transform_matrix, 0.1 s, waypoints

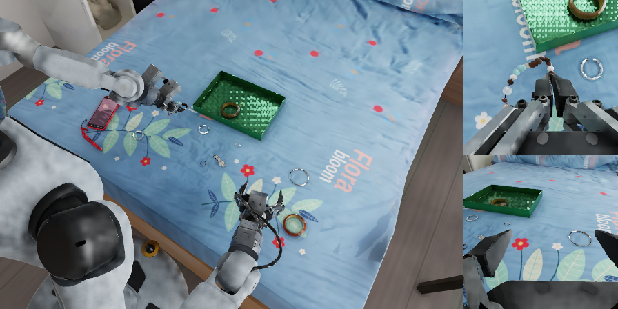R 414 -327 149, 92 27 -28, 29 -96 2, 98. L 556 108 75, 56 -15 -82, -25 -97 0, 7. Camera -16 -500 1011, 45 30 -84, 56 -83 0
right matrix: 0.263 0.291 0.920 0.414 0.098 -0.957 0.274 -0.327 0.960 0.018 -0.280 0.149; gripper: 0.098
left matrix: 0.790 -0.249 0.560 0.556 -0.200 -0.969 -0.148 0.108 0.579 0.004 -0.815 0.075; gripper: 0.007

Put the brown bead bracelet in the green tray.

left matrix: 0.791 -0.242 0.562 0.620 -0.198 -0.970 -0.138 0.083 0.578 -0.002 -0.816 0.093; gripper: 0.000
